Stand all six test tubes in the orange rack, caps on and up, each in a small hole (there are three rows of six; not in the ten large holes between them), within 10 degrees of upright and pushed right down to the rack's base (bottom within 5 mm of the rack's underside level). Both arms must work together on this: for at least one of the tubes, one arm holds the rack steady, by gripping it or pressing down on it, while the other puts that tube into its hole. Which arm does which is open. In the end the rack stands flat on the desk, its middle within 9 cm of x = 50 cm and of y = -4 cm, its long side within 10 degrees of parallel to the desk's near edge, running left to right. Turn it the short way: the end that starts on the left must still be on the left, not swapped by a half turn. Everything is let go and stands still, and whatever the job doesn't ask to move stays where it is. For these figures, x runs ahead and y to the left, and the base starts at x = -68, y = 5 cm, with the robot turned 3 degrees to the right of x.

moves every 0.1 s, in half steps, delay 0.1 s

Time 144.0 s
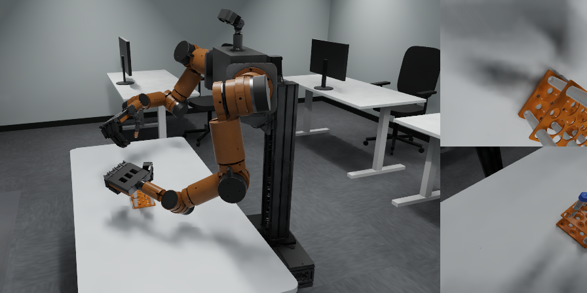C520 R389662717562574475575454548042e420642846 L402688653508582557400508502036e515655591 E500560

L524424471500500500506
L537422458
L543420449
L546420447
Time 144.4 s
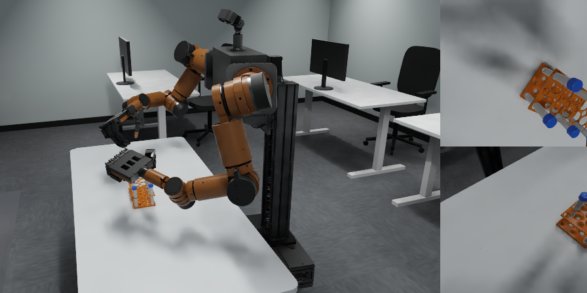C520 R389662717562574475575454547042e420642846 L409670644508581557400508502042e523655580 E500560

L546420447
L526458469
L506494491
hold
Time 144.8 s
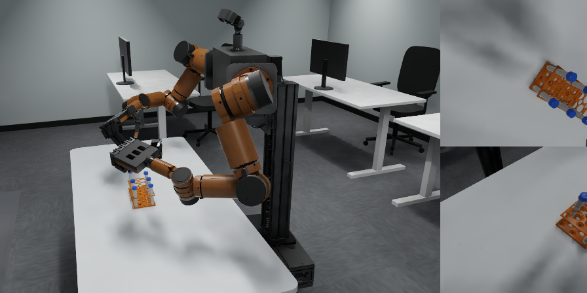C520 R389662716562574475575454548042e419642846 L415661637508582557400508502042e529653568 E500560

hold
hold
hold
hold
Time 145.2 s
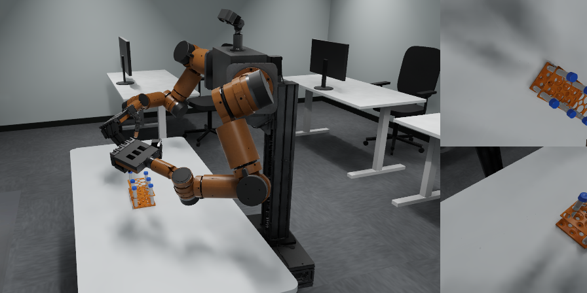C520 R389662716562574475575454548042e419642846 L415661637508582557400508502042e529653568 E500560

hold
hold
hold
hold
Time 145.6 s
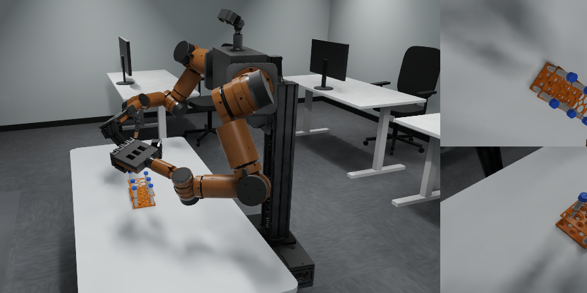C520 R389662716562574475575454548042e419642846 L415661637508582557400508502042e529653568 E500560

hold
hold
hold
hold
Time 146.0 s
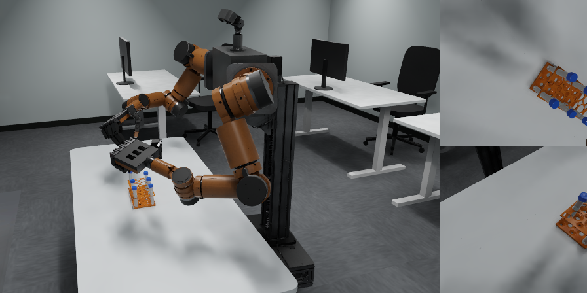C520 R389662716562574475575454548042e419642846 L415661637508582557400508502042e529653568 E500560

done
